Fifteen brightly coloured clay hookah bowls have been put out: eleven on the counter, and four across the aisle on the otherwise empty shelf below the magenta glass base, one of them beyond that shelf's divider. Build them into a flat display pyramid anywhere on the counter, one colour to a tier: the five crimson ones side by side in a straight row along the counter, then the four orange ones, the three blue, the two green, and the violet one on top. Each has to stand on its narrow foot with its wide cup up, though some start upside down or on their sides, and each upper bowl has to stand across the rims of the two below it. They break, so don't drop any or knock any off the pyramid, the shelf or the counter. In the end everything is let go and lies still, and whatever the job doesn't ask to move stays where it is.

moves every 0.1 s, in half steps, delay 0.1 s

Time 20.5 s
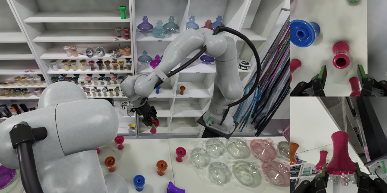C540 R520703412554580474541502591055e582584451 L424708388500600500511500599067e460570301

R471512425499516487490
R472516430498516489490
R472516430498518489490
R473516443498516492490
R473522450500516493490
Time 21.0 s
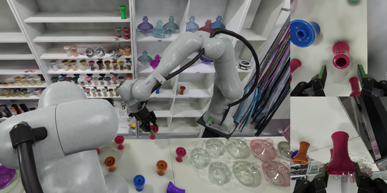C540 R518703402554578470547502588055e579586449 L424708388500600500511500599067e460570301

R474526456500514493490
R476528460500514493490
R478528461499514494490
R479524464499512494490
R481524468499510494490
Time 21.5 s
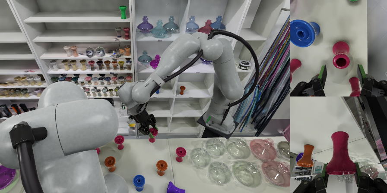C540 R517707399553578467551502586055e577588449 L424708388500600500511500599067e460570301

R484524470500510493490
R483526472500510493490
R483524472499510494490
R485518473499508494490
R485514473499508494490
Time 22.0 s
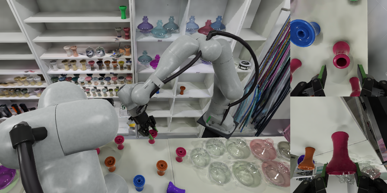C540 R516709398553578466552502585055e576589449 L424708388500600500511500599067e460570301

R486510474499506494490
R485510473499506494490
R486510474499506494490
R485510475501506496490
R488508482
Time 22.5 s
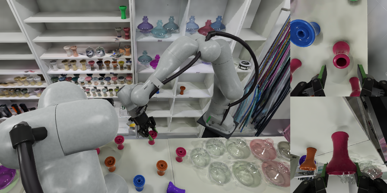C540 R516710396553577465554501584055e575590449 L424708388500600500511500599067e460570301

R492504490
R497500498
R501496503
R502494504
R504492505
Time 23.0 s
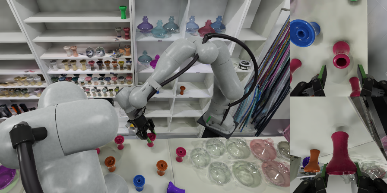C540 R514711394553577464555501584055e573592448 L424708388500600500511500599067e460570301

R505494506
R507494504
R507494504
R507494504
R505494506
R504494505
R504494505
R502496504
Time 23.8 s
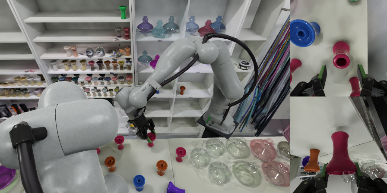C540 R514711394554577464555501584055e573592448 L424708388500600500511500599067e460570301

R502498504
R503500502
R503502502
R503502502
hold
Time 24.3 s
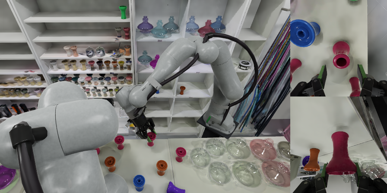C540 R514710395554577464555501584055e573591448 L424708388500600500511500599067e460570301

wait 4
R501508498 L500508500
R505516496 L500516500
R506520495 L501532498
R504524493500498500490 L501544498
R500524493 L504552501
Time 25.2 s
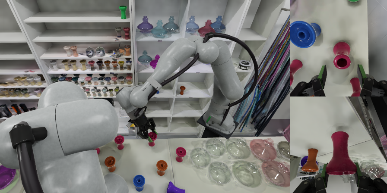C540 R516711395555576465555499584055e573591448 L424708387499600499512501599067e459570302

R497524491 L505556506
R492524490 L506554509503496495500
R492526490 L506550509503496495500
R491526489 L506544509503496495500
R491528489 L506538509503496495500
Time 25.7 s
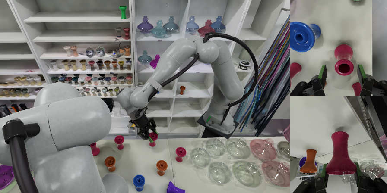C540 R517712395555576465555499584055e573591448 L424713386498600498512502599067e455571304

R490532490 L508534510505498496500
R490532490 L507528512505498496500
R489534488 L508524510505498496500
R489532488 L508522510504496498500
R488528489 L506522509
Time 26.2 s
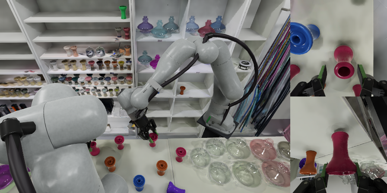C540 R517714395555576465555499583055e573592448 L424715386499600499512501599067e453572305

R488526489 L508522510
R488522489 L508520506
R488522489 L508516503
R488522489 L503508502
R491520489
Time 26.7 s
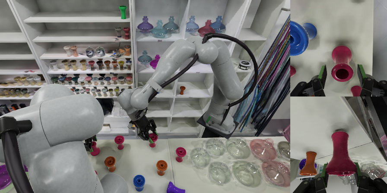C540 R517715395554576465555499583055e572592448 L425719388500600500510500599067e450573307

R491516492 L499496502
R492508494 L499494502
R492502497 L499494502
R494498501 L500494500
R499496502 L500494500
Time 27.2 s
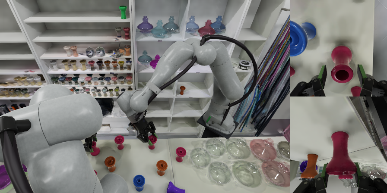C540 R516717394554576465554500584055e571594447 L425719388500600500510500599067e450573307

R502496504 L500494500
R504498505 L500494500
R505498503 L500494500
R505498503 L498494499
R505498503 L498494499
R505498503 L497494498
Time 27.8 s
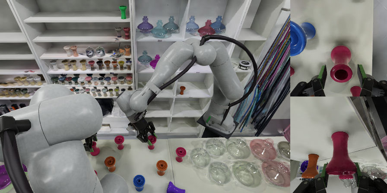C540 R515717393554576464554501584055e571594447 L425719388500600501511499599067e450573307

R505498503 L499496497
R505498503 L499498497
R503498502 L501500496
R503498502 L502500494
L502502494
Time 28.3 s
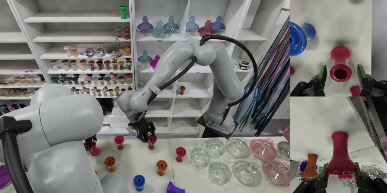C540 R516717394554576465554500584055e571594447 L424718388499600501511499599067e450573307

L501500496
hold
hold
hold
hold
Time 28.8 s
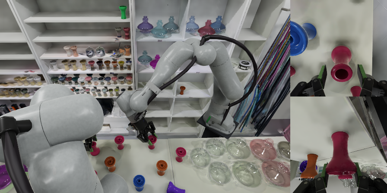C540 R516717394554576465554500584055e571594447 L424718388500600500511500599067e450573307

R502498501500502500526 L501500498501500498460
R502498501500502500526 L501500498501500498460
R499496502500502500526 L501500498501500498460
R499496502500502500519 L501500498501500498460
R495490504500502500507 L501500498501500498460
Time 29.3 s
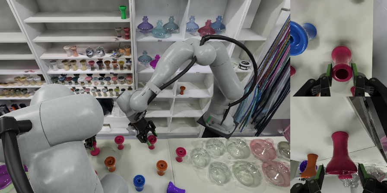C540 R516717394554576465554500584077e571594447 L424718388500600500510500599043e450572307

R490484508 L501500498500502500460
R484474513 L500486500500502500460
R476468518502502501500 L500472500
R479464524512502515500 L506446502499504487490
R484464528520502528500 L509422504497508476490
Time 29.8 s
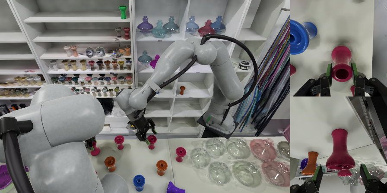C540 R514714395554577465554501584080e573592448 L425717387502600500510500600043e452572306

R498460535526504540500 L520404509495512465490
R513456538532506546500 L526396515495514458490
R530450545534506550500 L536402522494514452490
R539446553536506551500 L541414525493514449490
R541446554535508552500 L542424526493514447490
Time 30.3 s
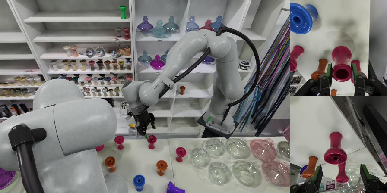C540 R512706401535591478554500584080e586582447 L432701386525597495517501599043e459570301

R537446552533508551500 L544430528491514446490
R531446540533510551500 L545436530489512442490
R523446530531508550500 L544442535487512441490
R512444511530508552500 L542448538486512439490
R503444495528508551500 L539452539486512439490
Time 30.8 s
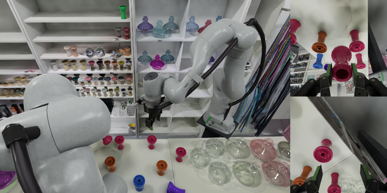C540 R517695409502600502557497582080e611571446 L445685387555582484527501596043e453572304

R490446469528508551500 L539452539484512438490
R478448451528508548500 L537452537484510438490
R466452433524506543500 L536454539481512439490
R457456420522506539500 L536456539480512440490
R447454418520504538500 L539458539477514441490
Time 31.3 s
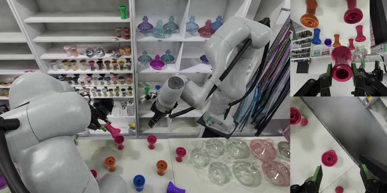C540 R515685403473594523561498579080e621569444 L455674389577557471535499593043e439578312

R441452419521502536500 L539460539476512443490
R435454422524500536500 L536462539472512445490
R431454424524498536500 L532464539471512447490
R429454430526494537500 L526470537472512452490
R430452436526492537500 L520476535475512459490
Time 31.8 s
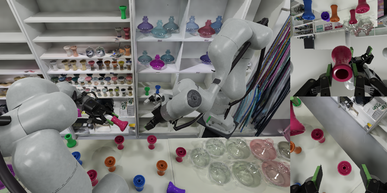C540 R506674394451579537560500580080e619570442 L465665392587529459543498590043e428586321

R433450445525490538500 L512482532478510465490
R439454454521488536500 L505486528479508471490
R453470463515490525500 L498494525483504479490
R461478469513492521500 L493498522484504484490
R465482474511492520500 L492500519487502487490
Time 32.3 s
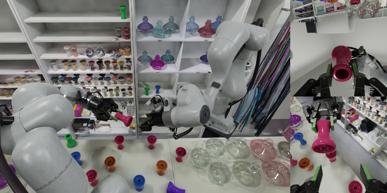C540 R496662389431557545554500584080e614571439 L470661394587509452548497588043e422595328

R467484473511492520500 L492500519486502488490
R475498473505494513500 L490502518487502491490
R478502475505496511500 L489506517488500492490
R478506475503496509500 L487508515490500493490
R477506477505496511500 L487510515491500496490
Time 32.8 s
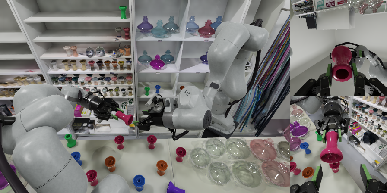C540 R492657388423545545551500586080e613572438 L471659395587504451549497587043e420598329

R478510475504496508500 L485510514491500496490
R479516478503498507500 L487510513493500496490
R476520482 L489510509493500496490
R478522483501498503500 L493510503
R481524482 L497508498
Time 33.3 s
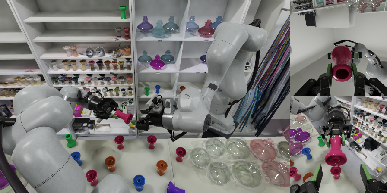C540 R489655388420538546549499587080e611572438 L469660397587501451549500587043e418601331

R484524482 L498504496
R487522484 L499500494
R488522482 L500500493
R488522482 L500500493
R488522482 L500502493
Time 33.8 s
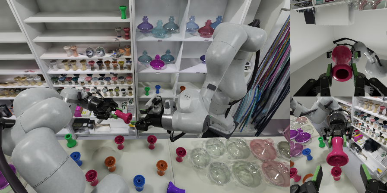C540 R488655388419538546549499587080e610572437 L469660398587499451549500587043e417603331

R490520483 L500502493
R492516487 L501502496
R496508492 L501500496
L501500496
R502496501
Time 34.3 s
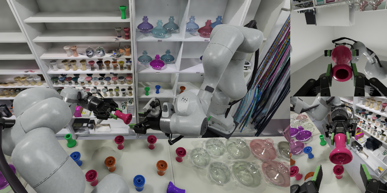C540 R487658386420539545549500587080e607573437 L469660397587500451549500587043e417603331

R503494502
R504494505 L502502497
R504494505 L502504497
R504494505 L502504497
R504494505 L501504498
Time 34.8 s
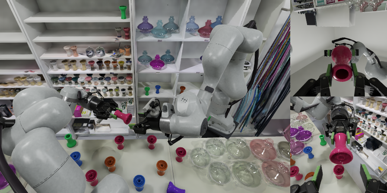C540 R487658386420539545549500587080e606574436 L469660397587501451549500587043e417602331

R505494503
R505494503
R505494503
R505496503
R505498503
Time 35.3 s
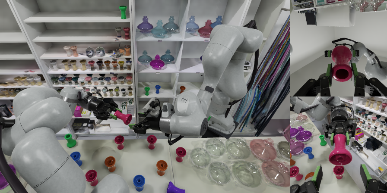C540 R487658386420539545549500587080e606574436 L469660396587500451549501587043e417602331

R505500503
R505502503
R503502502
hold
hold
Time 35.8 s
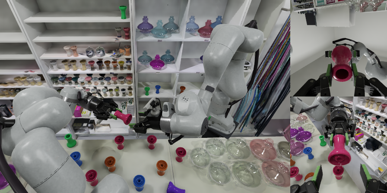C540 R487657386420538545549500587080e607573437 L469660397587501451549500587043e417602331

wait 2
R492506502
R487508505
R471516511498502499500
R458522515
R447528517
R439536514
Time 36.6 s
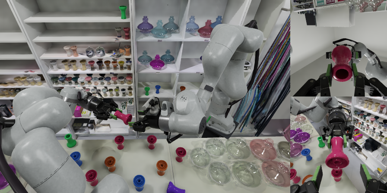C540 R485657390420538547550499587080e606573437 L469661397587501451549500587043e417602331

R443538510
R447538503495500497500
R458530494495500497500
R467524488495498497500
R470520487
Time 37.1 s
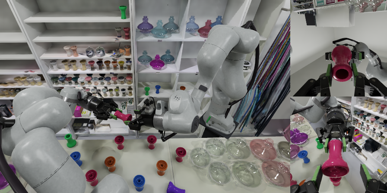C540 R480660393420538547550499586080e604574437 L469661397587501451549500587043e417602331

R475518488
R475516488
R475516488
R478516490497500498460
R483514493498500499460
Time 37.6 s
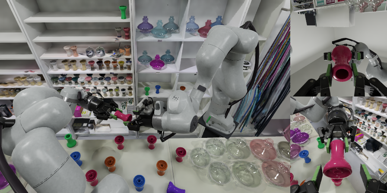C540 R479661392420539546550500587079e602575437 L469661397587501451549500587043e417602331

R490510493498500499460
R499502494500500500460
R504498498500500500460 L503496499
R506498499500500500460 L504496501
R506498499500500500460 L504496501500500500531
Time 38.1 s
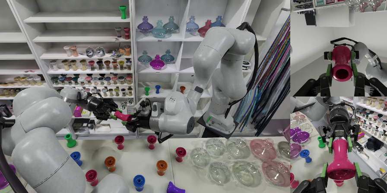C540 R476663391420540545549500587055e600576437 L469661397587501451549500587043e417602331

R506498499 L503496502500500500531
R506498499 L503496502500500500531
R504496501 L500500500502502501523
R505494503 L493504500500502500511
R508494503 L487506501
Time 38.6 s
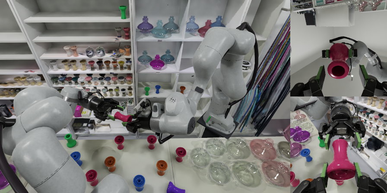C540 R477663390420540545549500587055e599576437 L470660397587501451549500587074e418601331

R519494496 L474506506501502503500
R531492490 L461508512
R544496489495500489490 L445522496507508514500
R556500492490500479490 L433540478513514523500
R572506501485500465490 L430558457516518530500
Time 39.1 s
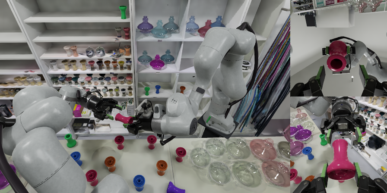C540 R480665387422544543549501587055e601575437 L466661397586505450550500586074e418601331

R581504509480496458490 L432562444520520531500
R594504518478496454490 L434564433520518531506
R601506525478496454490 L437564428522518532506
R607512527477496455490 L441568424522516532505
R610518526479496457490 L443570420524516533500
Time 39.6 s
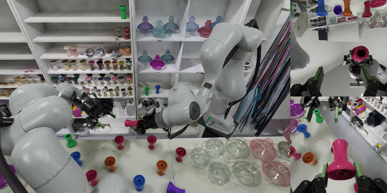C540 R494670386439572534549500587055e610572440 L456670388578525443560499580080e420596327

R609522525477496455490 L443572420524516533500
R606524526477494455490 L444572419524518533500
R601526525476492457490 L442572417526518532500
R597528525475492459490 L442570417526520532500
R596530522476490460490 L442570417526520532500
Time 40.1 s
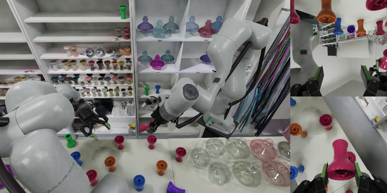C540 R512678388464591520547499588055e620570442 L448681376567546441567498575080e427587320

R596532519475490459490 L442568417526520532500
R595536514476488457490 L442566417527520531500
R595540514476486457490 L444564416527520531500
R586544515477484455490 L442562415527520528500
R581548516478482454490 L442560415527520528500
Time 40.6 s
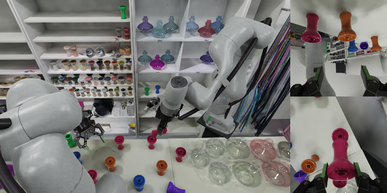C540 R526686390488599506542499591055e622569444 L442692365555563444572498569080e436579312

R562556515479480452490 L444558416527520528500
R545564511480478450490 L444558416527522528500
R517576507480478450490 L451552423525520527500
R497578501483478454490 L458546433522520525500
R485564494484482463490 L466532450517518521500
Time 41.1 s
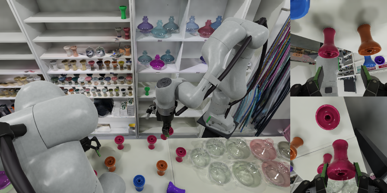C540 R536697395516599497530498595055e616570445 L435703352541577452578497563080e449572304

R477554491487486469490 L473524465513516516500
R480540491488488475490 L478518475511514512500
R484528492489490478490 L482516483509512511500
R488518492491492482490 L485514490509510508500
R491512492491494484490 L487510494507508507500
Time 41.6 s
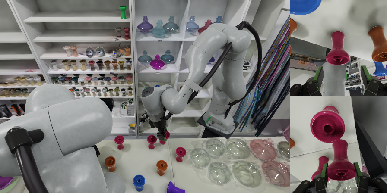C540 R532709396532595495521498598055e598575442 L433708345533584456581499558080e457570300

R496510492493496488490 L489508498505508506500
R497510493492496490490 L490504500505508503500
R499510494494496491490 L492504502503508502500
R501510496494498491490 L491502503503506502500
R501510496495498494490 L491500503503506502500
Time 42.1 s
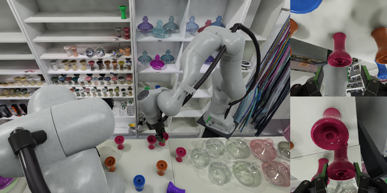C540 R531712396536593495519498598055e593578442 L433709344531584456582500558080e459570300

R501504496495498494490 L489500505503506502500
R499500497495498494490 L489500505503506502500
R498496496495498497490 L491500503503506502500
R499494497495498497490 L492498502
R499494497495498497490 L494498498
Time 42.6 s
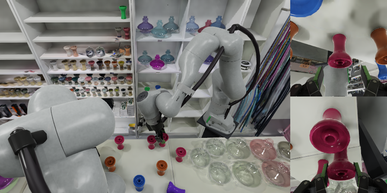C540 R531713396536593495519498598055e592579442 L432710345531585458583499556080e459570300

R499494497495498497490 L497498498
R502494497495500497490
R503496495
R503498495
R502500497
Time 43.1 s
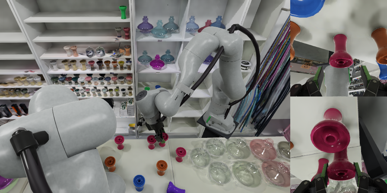C540 R531713396537592493518500598055e592579442 L432709345530586457583499556080e459570299

hold
hold
hold
R498508499501500498490 L502508497
R496514499501500496490 L504516493
R493518500 L509528487
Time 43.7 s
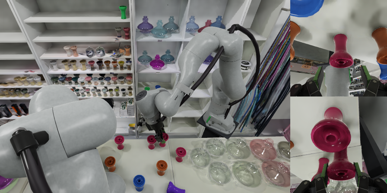C540 R531713396538592493518500598055e592579441 L432710344529586457583499555080e460570299

R493520500502500494490 L511534483
R493518500 L513536485
R494516501 L513534487
R494512501 L513530492
R496510502 L512528496
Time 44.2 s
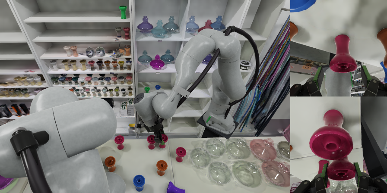C540 R530716395541591493519499598055e588581441 L433714341528586457584500555080e460570300

R498508503 L511528498
R498508503 L512524501
R498510503 L511522502
R496512502 L510520507498496496500
R495514504 L509518508498496496500
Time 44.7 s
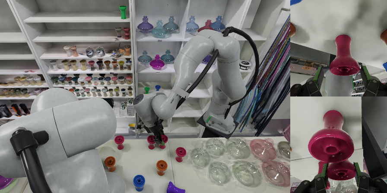C540 R531717395542591493519499598055e587582441 L434716339527586457584501554080e459570300

R493512503 L509516508498496496500
R493508503 L509514508496496495500
R492506502 L509514508496496495500
R492504502 L508512510498496496500
R493504503 L507510512
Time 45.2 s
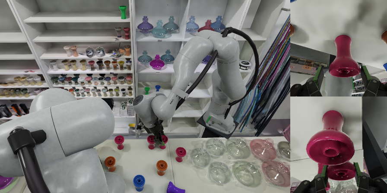C540 R531718395542590493519499598055e586582441 L434717339528586457584501555080e458570300

R493506503 L502504511
R495506504 L499498509
R497504505 L498496503
R498504506 L496494499
R501502506 L498494496
